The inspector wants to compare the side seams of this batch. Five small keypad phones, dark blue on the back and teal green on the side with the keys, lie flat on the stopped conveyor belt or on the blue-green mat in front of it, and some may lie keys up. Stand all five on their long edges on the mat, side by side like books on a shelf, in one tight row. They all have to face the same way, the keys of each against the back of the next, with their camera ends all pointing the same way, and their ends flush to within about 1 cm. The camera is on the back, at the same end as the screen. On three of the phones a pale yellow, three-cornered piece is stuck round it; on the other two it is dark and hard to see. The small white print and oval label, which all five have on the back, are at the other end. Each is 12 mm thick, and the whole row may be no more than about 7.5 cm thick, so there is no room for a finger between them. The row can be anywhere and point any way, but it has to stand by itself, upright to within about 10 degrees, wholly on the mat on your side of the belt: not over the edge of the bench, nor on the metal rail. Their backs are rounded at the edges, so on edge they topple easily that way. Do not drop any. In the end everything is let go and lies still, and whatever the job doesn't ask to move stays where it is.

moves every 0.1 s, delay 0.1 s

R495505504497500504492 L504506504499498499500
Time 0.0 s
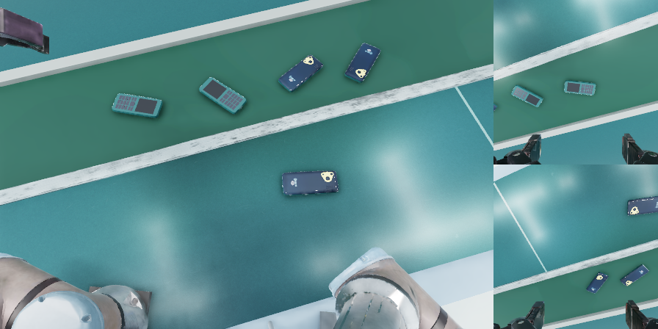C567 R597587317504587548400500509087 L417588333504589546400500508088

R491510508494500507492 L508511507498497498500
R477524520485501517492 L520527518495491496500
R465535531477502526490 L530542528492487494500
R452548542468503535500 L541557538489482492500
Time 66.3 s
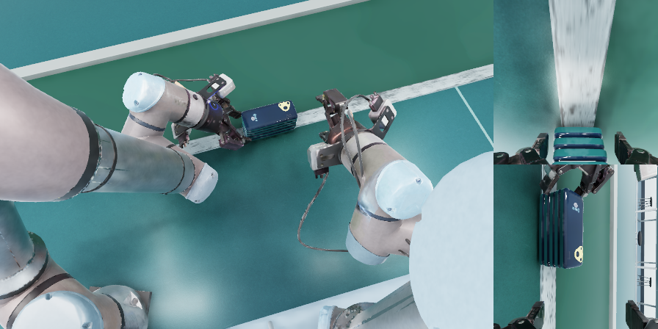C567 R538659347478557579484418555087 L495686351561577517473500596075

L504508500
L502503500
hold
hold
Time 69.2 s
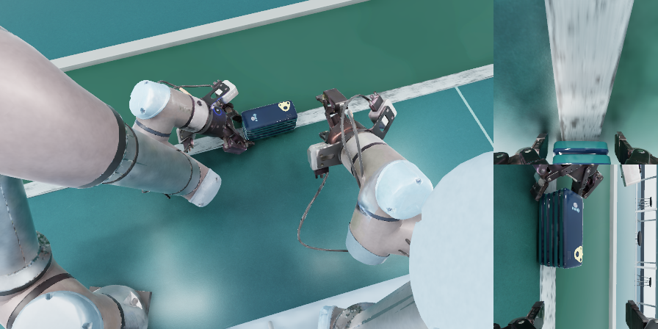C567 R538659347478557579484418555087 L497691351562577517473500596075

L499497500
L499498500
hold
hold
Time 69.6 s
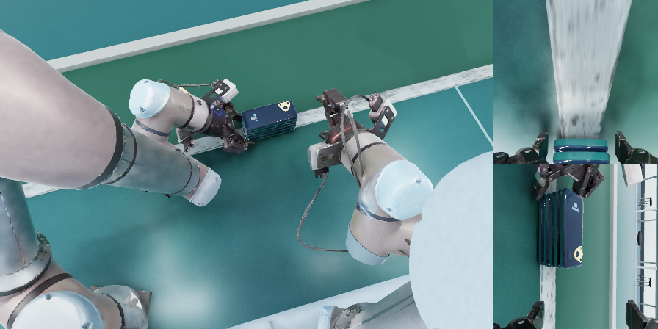C567 R538659347478557579484418555087 L497690351562577517473500596075

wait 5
L500499500
L500498500
L500498500500500500466
L500498500500500500466
L500499500500500500466
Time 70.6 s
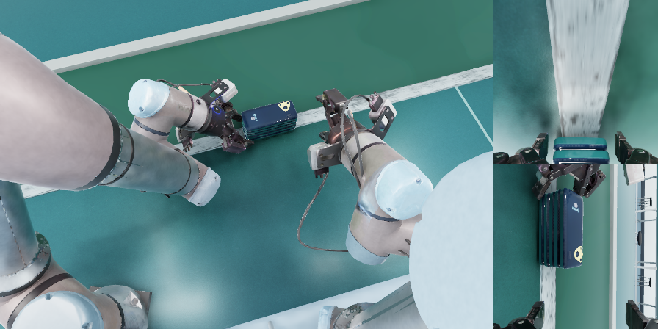C567 R538659347478557579484418555087 L497690351562577517473500596075

hold
L500499500500500500477
L500500500500500500483
L500495500500500500483
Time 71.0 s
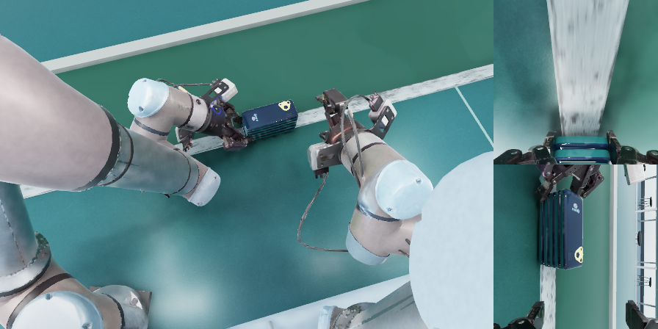C567 R538659347478557579484418555087 L496689351562577517473500596058

L500491500500500500483
L500487500
L501484500
L501487500
L501491500
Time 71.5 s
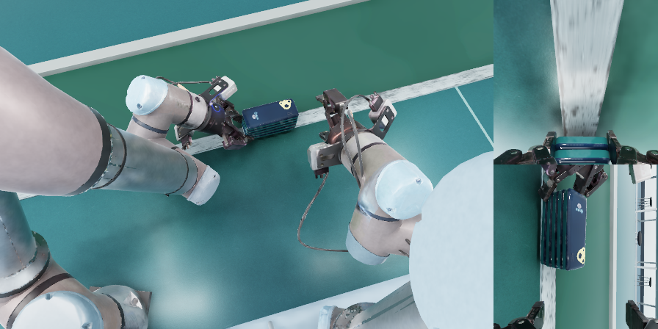C567 R538659347478557579484418555087 L496687351562577517473500596058

L501495500
L501497500
hold
hold
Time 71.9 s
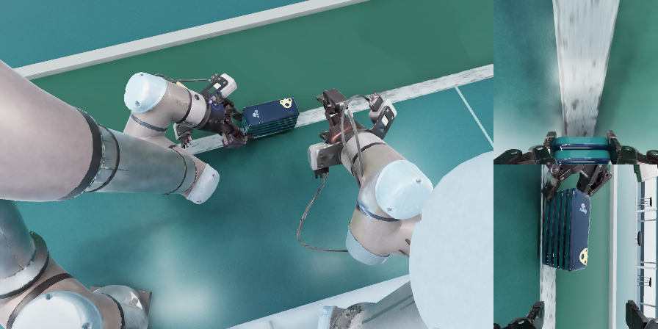C567 R538659347478557579484418555087 L496685351562577517473500596058

hold
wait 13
L500504500
L500508500
L500512500
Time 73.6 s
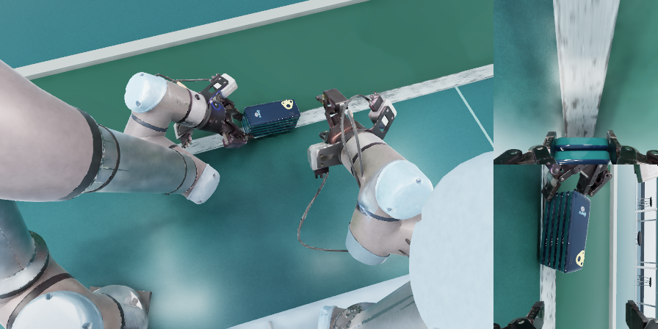C567 R538659347478557579484418555087 L497685351562577517473500596058

L499515500
L499512500
L499509500
L499505500500500500517
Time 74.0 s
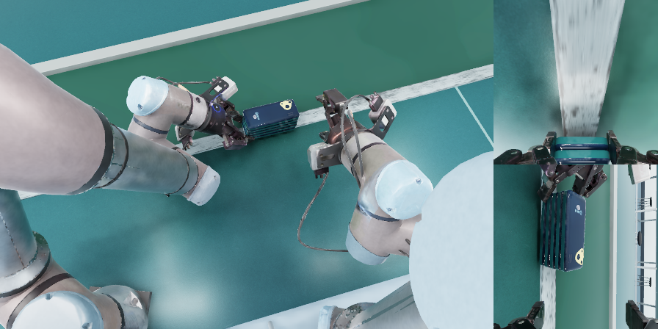C567 R538659347478557579484418555087 L497688351562577517473500596058

L499503500500500500517
L499502500500500500517
L499501500500500500517
L499501500500500500514
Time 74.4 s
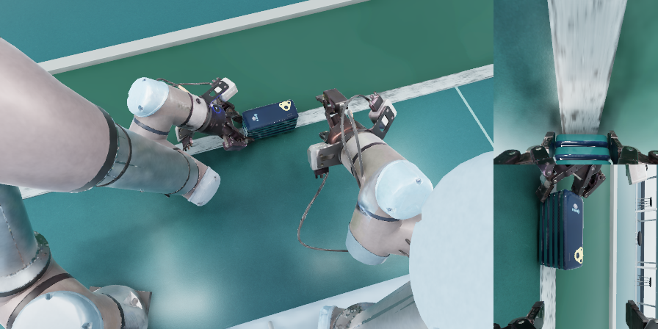C567 R538659347478557579484418555087 L497689351562577517473500596068

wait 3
L501501500
L503501500
L503501500500500500466
L503500500500500500466
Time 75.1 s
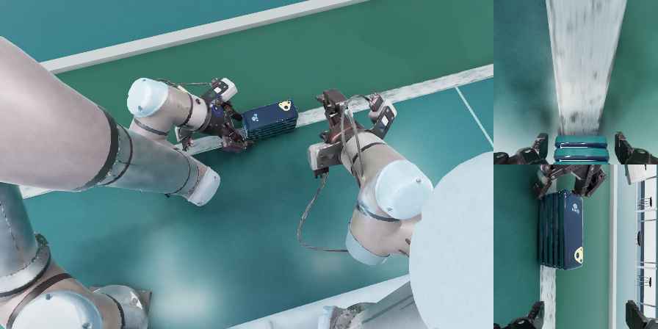C567 R538659347478557579484418555087 L496689351562577517473500596075

L502500500500500500466
hold
L501499500500500500477
L501499500500500500483
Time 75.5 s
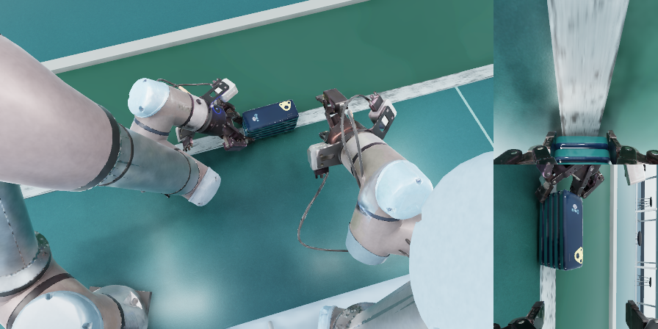C567 R538659347478557579484418555087 L497689351562577517473500596058

L501494500500500500483
L501490500500500500483
L501486500
L501483501
L501486501
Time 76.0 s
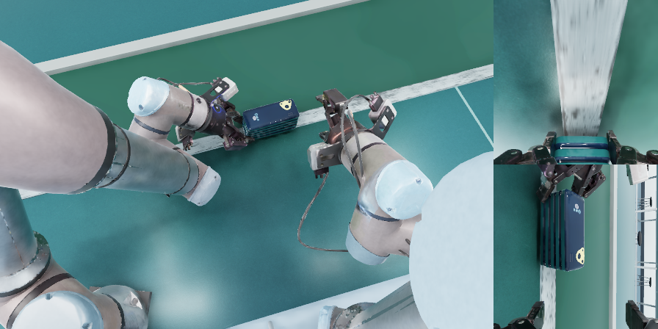C567 R538659347478557579484418555087 L497688351562577517473500596058

L501490501
L500493501
L500496501
L500497501
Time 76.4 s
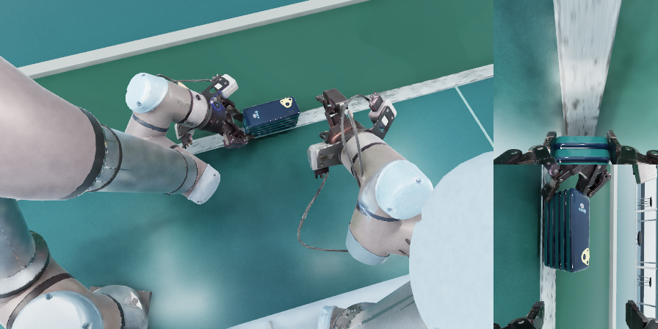C567 R538659347478557579484418555087 L497685351562577517473500596058

L500498501
L500498501
hold
hold
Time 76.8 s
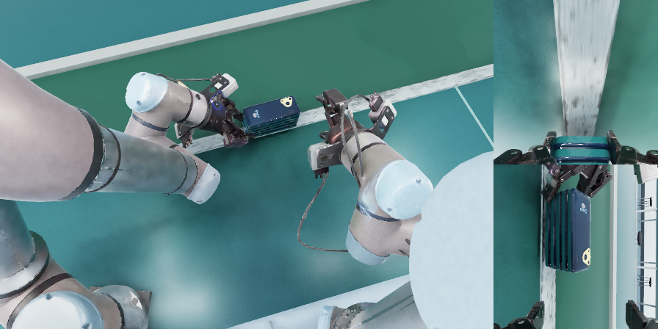C567 R538659347478557579484418555087 L497685351562577517473500596058

hold
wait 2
R495496502503500501500 L500496501
R491492503506500502500 L499493503
R481484505513500504500 L498481508
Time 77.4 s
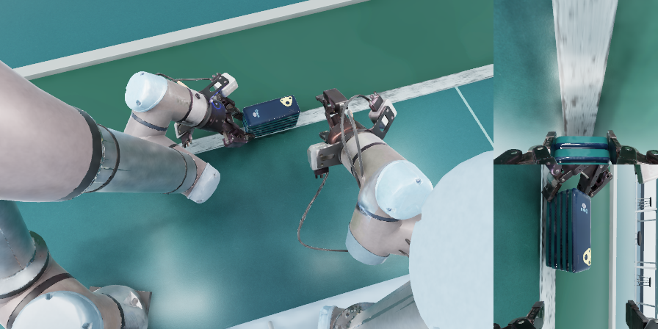C567 R538658347478557579485418555087 L497684352562577517473500596058

R473476507519500506500 L496470513
R467470508524500507500 L494456520
R463466509527500508500 L493444525
R461464508528500508500 L492436529
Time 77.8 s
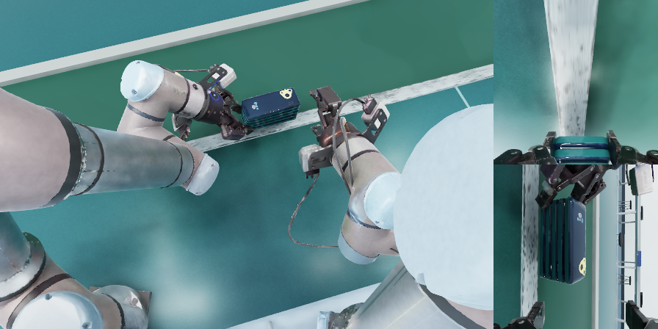C567 R532653348476544586488410543087 L496678355562577517473500596058

R459463508529500509500 L491430531
R459463508529500509500 L491430531
R460464507528500509500 L490430530
R466470506524500507500 L491438527
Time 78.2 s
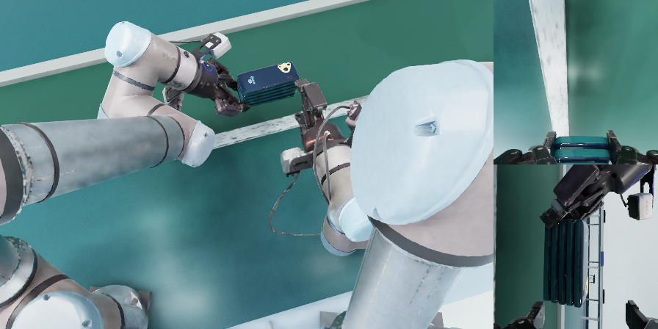C567 R522643351474518595495402517087 L494660363562577517473500596058

R472475504520500506500 L492445524
R481484503513500504500 L494458518
R489490501508500503500 L496469513
R494495501504500502500 L498480508
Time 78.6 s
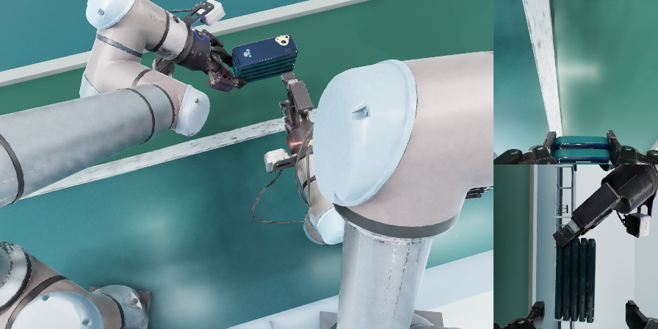C567 R515638352474502596499400502087 L492648368562577517473500596058

R497498500 L499488505
L499494502
L500497501
hold
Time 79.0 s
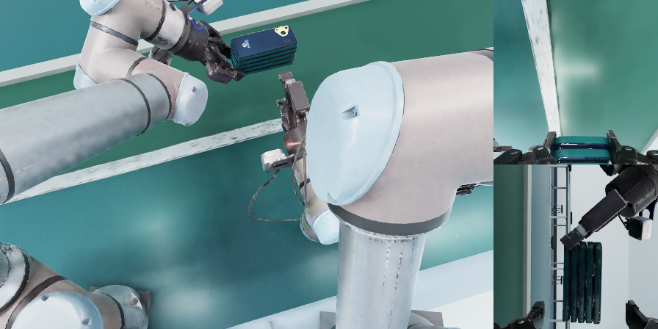C567 R515637352473500596500400500087 L492645369562577517473500596058

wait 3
R497499505
R495499510
R486499525
R479498537
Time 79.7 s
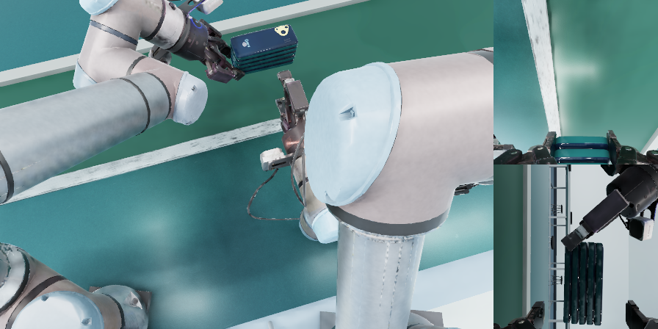C567 R514637353474500596501400500087 L492645369562577517473500596058

R476497546
R474498550
R477499550
R481499548
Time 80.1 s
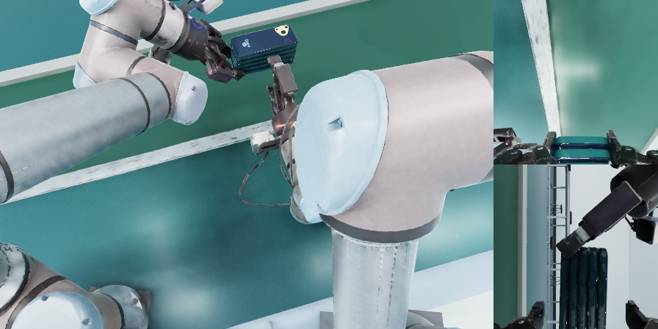C567 R508637365474500596501400500087 L492645369562577517473500596058

R485500540
R489500533
R493500522
R496500514
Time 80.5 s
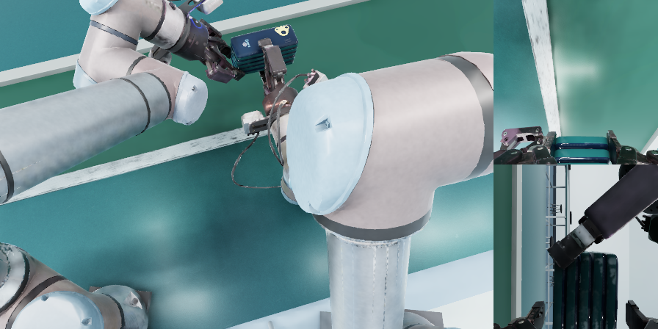C567 R505637373474500596501400500087 L492645369562577517473500596058

R498500508
R499500504
R500500501500500499460
R500501500500500499460
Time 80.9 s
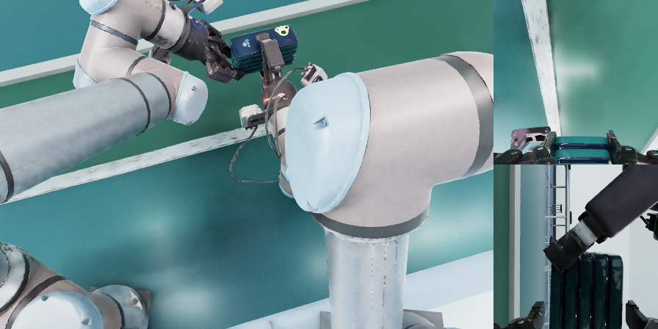C567 R504637376474500596501400500087 L492645369562577517473500596058

R500501499500500499460
R500500498
R500500498500500500467
R500500498500500500477
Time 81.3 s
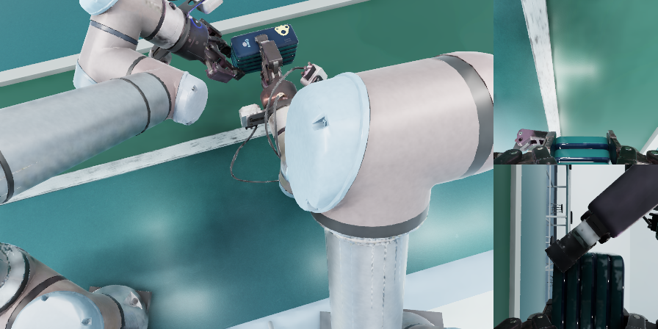C567 R504637376474501596500400500063 L492645370562577517473500596058

R500499498500500500477
R500499499500500500477
hold
L499500501500500500523
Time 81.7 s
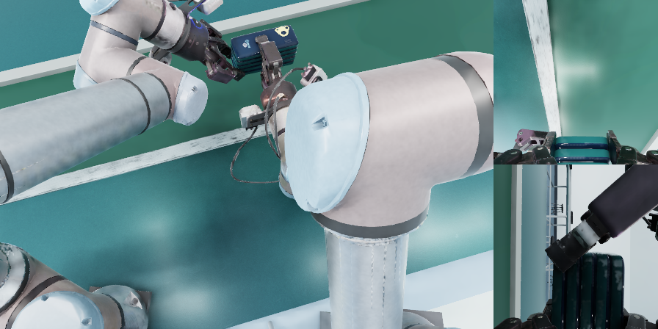C567 R504637376474501596500400501063 L492645369562577517473500596058

L499499501500500500523
L499499501500500500523
L499499501501500500523
L495494500501500500518
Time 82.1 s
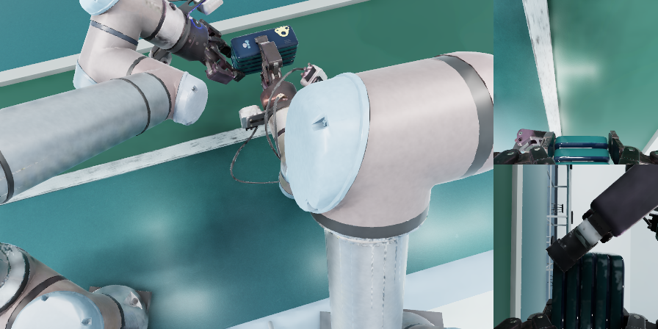C567 R504637376474501596499400501063 L492645369562577517473500596070

L490488498
L475475494
L462464489
R502499495 L441462483
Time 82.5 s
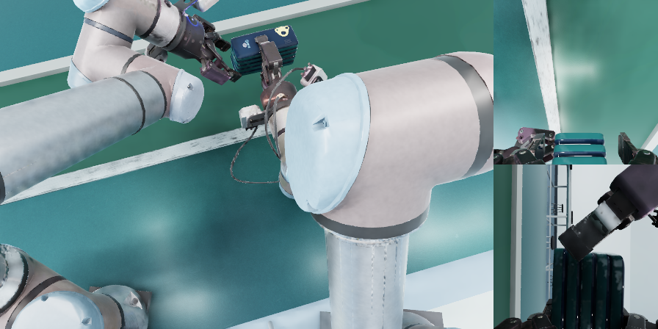C567 R504637376474501596499400501063 L490642369562577517473499596081

R503500489 L424464478
R507507476493500498490 L411472474
R510515465485500496490 L403480471
R512525458474500493490 L408486472
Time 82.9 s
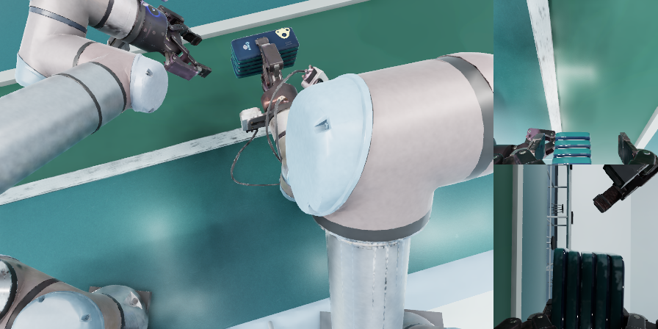C567 R505637372474503596499400503063 L470633364562577518473499596081

R513534455465500490490 L415490473
R514541454458500488490 L434493478
R514545453454500487490 L450496483
R514547452452500486490 L468498489
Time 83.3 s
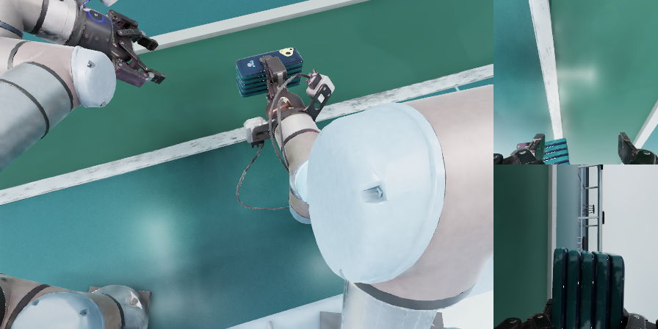C567 R507644364475529592492404528063 L453630359562577518473499596081

R515547451451500486490 L481499493
R515547450451500486490 L490500496
R515546449451500486490 L495500497
R514545449451500486490 L498501498
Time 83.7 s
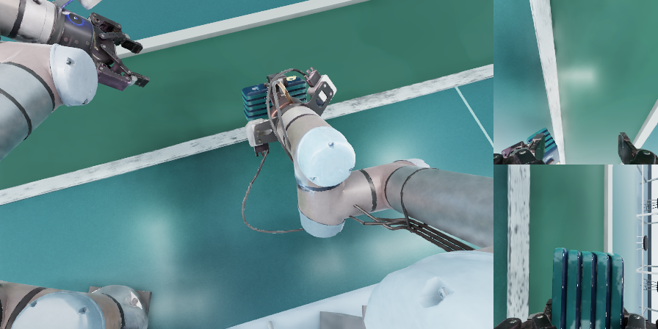C567 R511655353480565573483424563063 L447630357562577518473499596081

R514543450451500486490
R514542450451500486490
R514541451451500486490
R513540455456500487490
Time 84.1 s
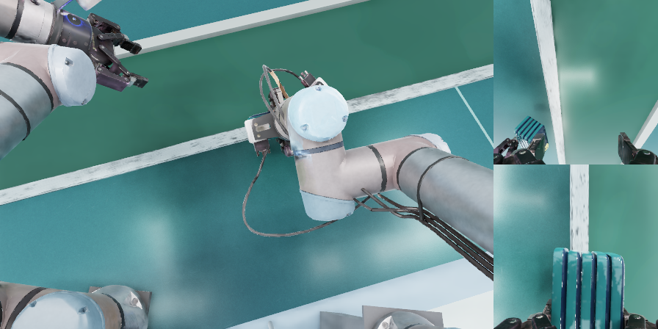C567 R514667340490593536476463590063 L446630357562577518473499596081

R512540459460500489490
R509540469470500491490
R506539478479500494490
R504535487487500496490
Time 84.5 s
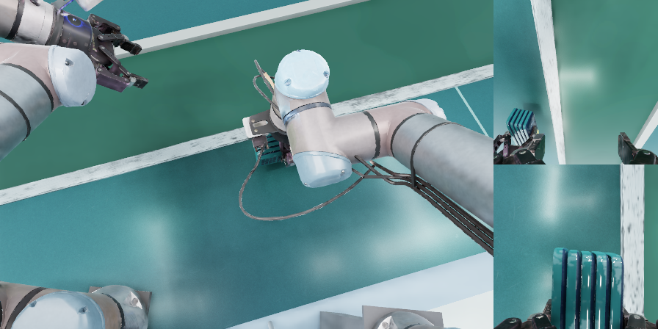C567 R517677331499600506474494596063 L446630357562577517473500596081

R502530493493500498490
R501522496496500499490
R501514498
R500509498
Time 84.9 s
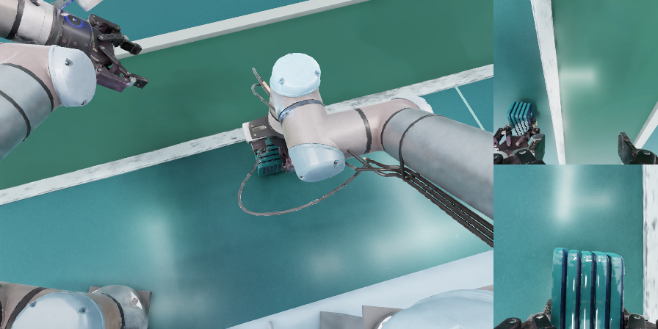C567 R517683330500600500474500597063 L446630357562577517473500596081

R500506499
R500504499
R500503499
R500503499
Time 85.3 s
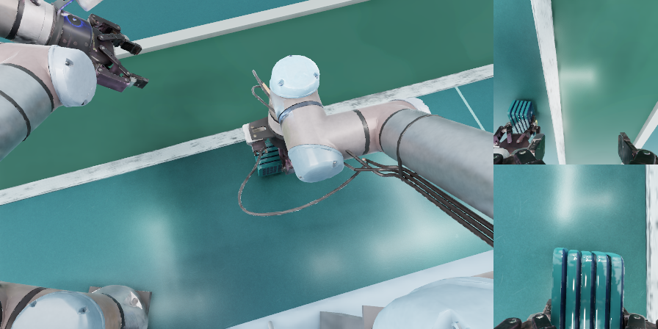C567 R517684330500600500474500597063 L446630357562577517473500596081

R500502499
hold
hold
hold
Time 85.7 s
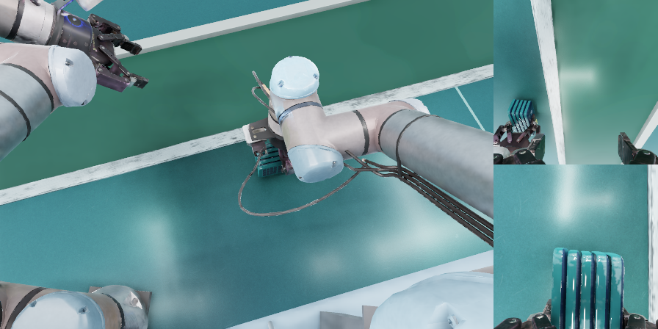C567 R517684330500600500474500597063 L446630357562577518473499596081

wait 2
R500500501
R500501501
hold
R500502500
R500502500
R500503500
R501503500
R501503500
R501503500
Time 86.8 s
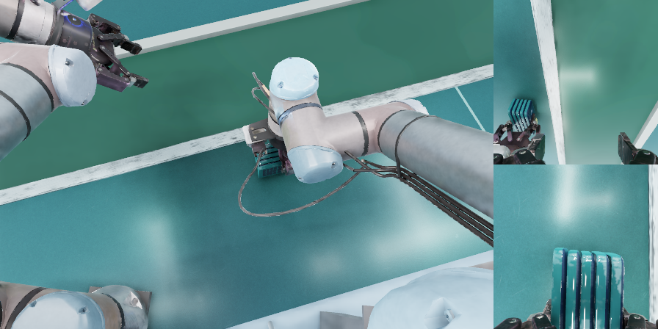C567 R517685330500600500474500597063 L446630357562577518473499596081

R500503500
R500503500
R500503500
R500502500
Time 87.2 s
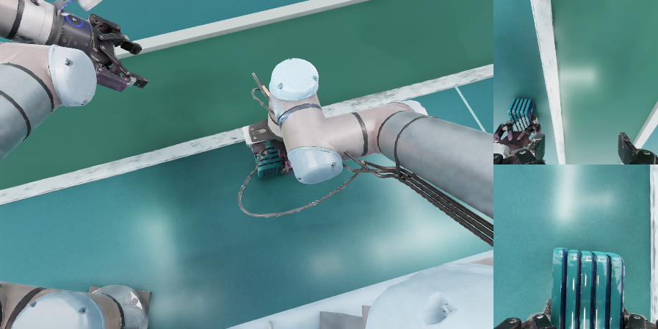C567 R517686330500600500474500597063 L446630357562577518473499596081

R500502500
R501502500
R501503500
R501503500
R500503500
R500502500
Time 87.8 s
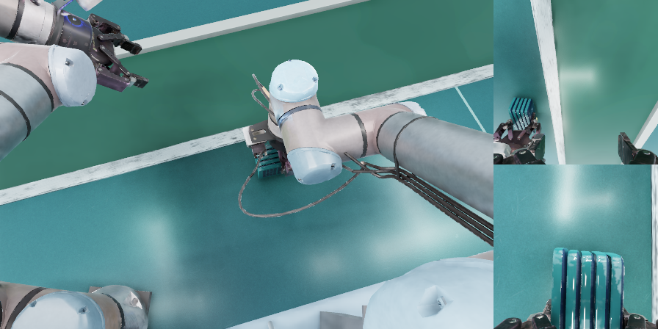C567 R517686330500600500474500597063 L446630357562577518473499596081

R500502500
R500500500
hold
R500499500
R500498499
R500497498
R501497498
R500496498
R500496499
R500496500
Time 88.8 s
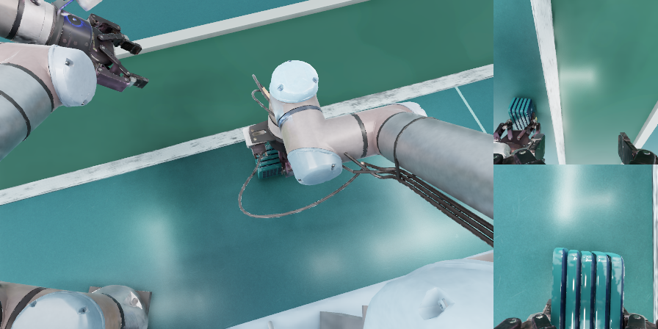C567 R517686329500600499474501597063 L446630357562577517473499596081

R500497500
R500498500
R500498501
R500498501
R500499501
R500500501
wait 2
R500501500500500500514
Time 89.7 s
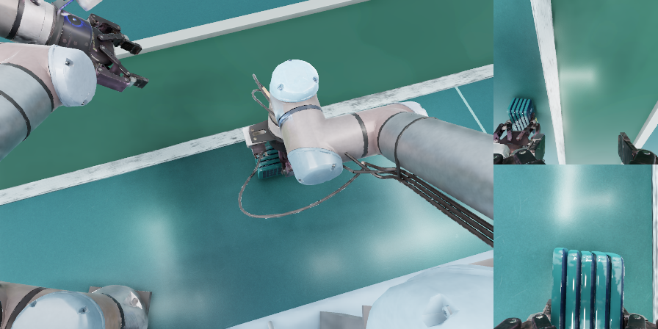C567 R517686329500600499474501597063 L446630357562577517473499596081

hold
hold
R500501500
R500500500500500500496
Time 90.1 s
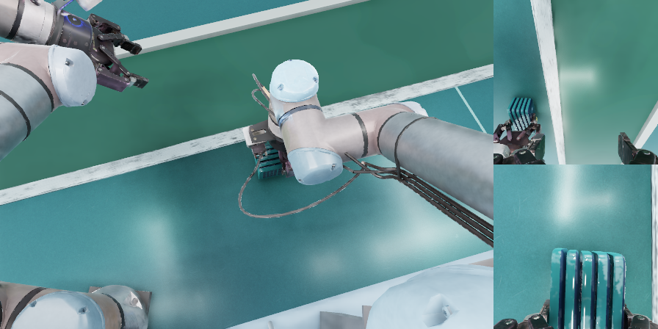C567 R517686329500600500474500597073 L446630357562577517473499596081

R500500500500500500489
R500500500500500500489
R500500500500500500489
R500500499500500500516
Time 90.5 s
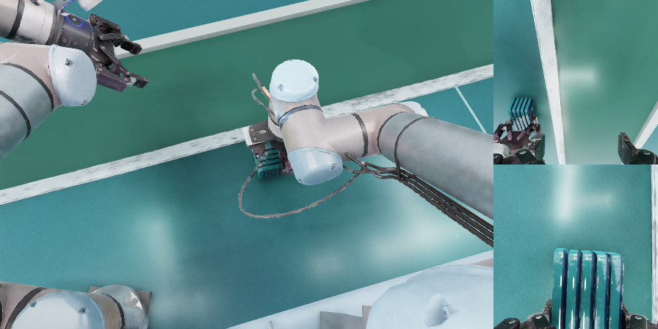C567 R517686329500600500474500597065 L446630357562577517473499596081

R500500499500500500516
R500500499500500500516
R500499500500500500516
R500492500
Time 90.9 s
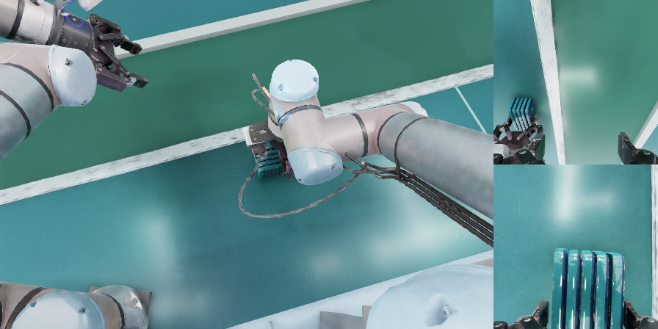C567 R517686329500600500474500597080 L446630357562577517473499596081

R500484500
R500470500
R500458501
R500444501
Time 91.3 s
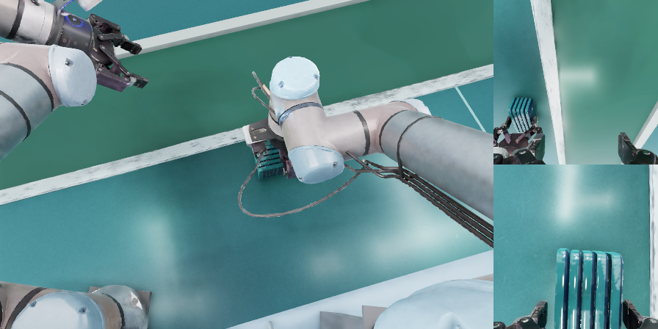C567 R517683329500600499474501597082 L446630357562577517473499596081

R500433500
R500427500
R500424500
R500436500
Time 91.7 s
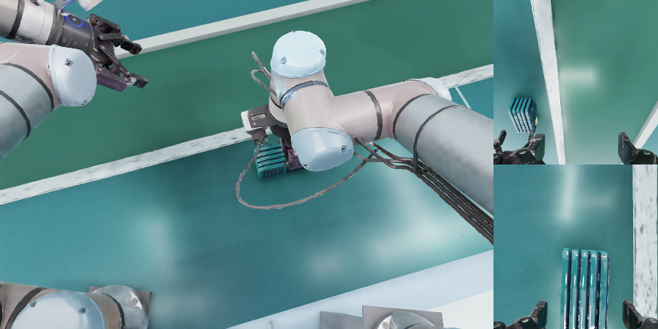C567 R517666329500600499474501597082 L446630357562577517473499596081

R500448500
R500465500
R500478500
R500488500
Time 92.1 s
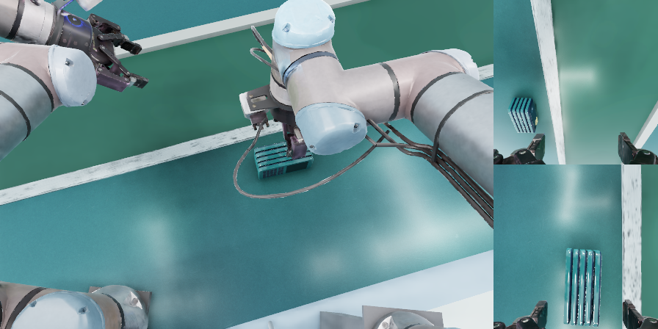C567 R517655329500600499474501597082 L446630357562577517473499596081

R500493500
R500496501
hold
hold
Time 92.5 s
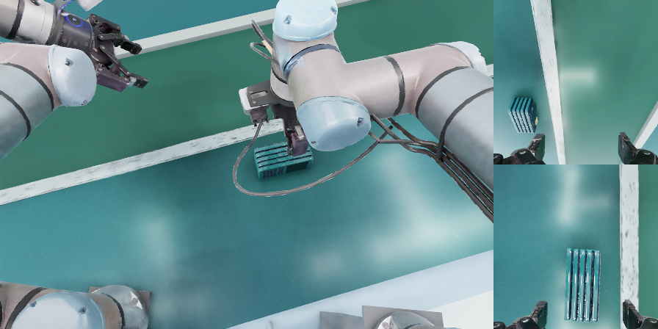C567 R517653329500600500474500597082 L446630357562577517473499596081

R500502500
R500503500
R500503500
R500503500
R500502499
